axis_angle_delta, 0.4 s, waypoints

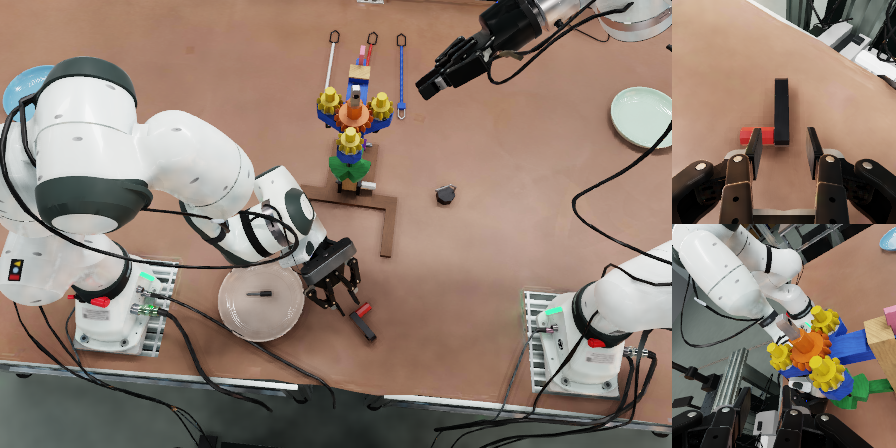R 218 -87 534, -43 74 -52, 80 5 -60, 31. L -13 1 58, -56 -52 -64, -68 73 0, 40. Camera -283 21 1153, 39 2 -92, 8 -100 1

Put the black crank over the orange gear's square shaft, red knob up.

right position: 0.0 0.0 0.1; rotation: 0.05 0.68 0.73 0.7; gripper: 3.0
left position: -1.8 -2.0 -2.2; rotation: 0.72 -0.68 0.15 0.9; gripper: 4.0
